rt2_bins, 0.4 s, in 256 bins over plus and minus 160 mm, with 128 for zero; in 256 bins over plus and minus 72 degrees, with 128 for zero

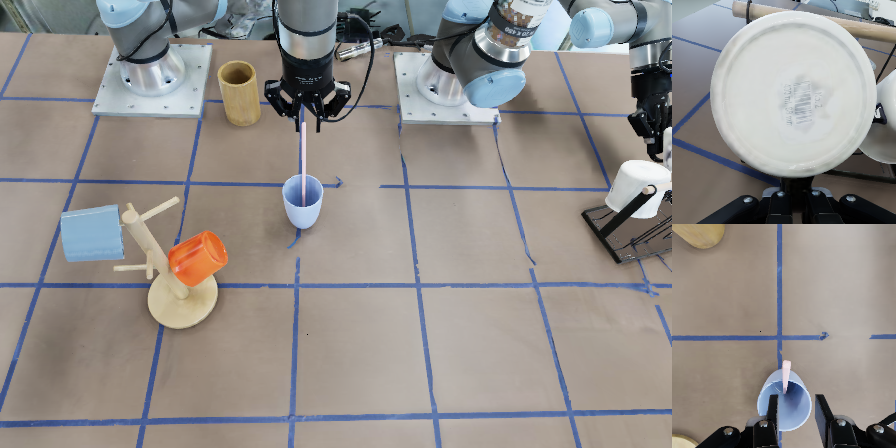R 347 17 234, -6 1 -100, -2 100 1, 32. L 270 771 104, 75 20 -63, 35 -93 12, 8. Camera 872 21 804, -50 6 -87, 2 100 6

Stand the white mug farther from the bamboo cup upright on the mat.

0 134 218 140 156 123 144 163 126 113 172 115 123 120 255
